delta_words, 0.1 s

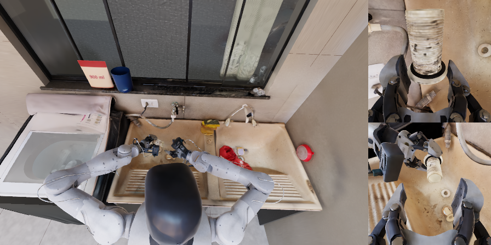R -71 895 530, -84 18 51, 52 1 85, 77. L -177 953 609, 59 43 68, -15 89 -43, 60. Camera 1292, 2 78 63, 100 -3 0

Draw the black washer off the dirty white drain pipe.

R left 6 down 1 away 3 tipleft 1 close 1 L right 4 up 22 near 7 tipaway 5 tipright 1 close 20
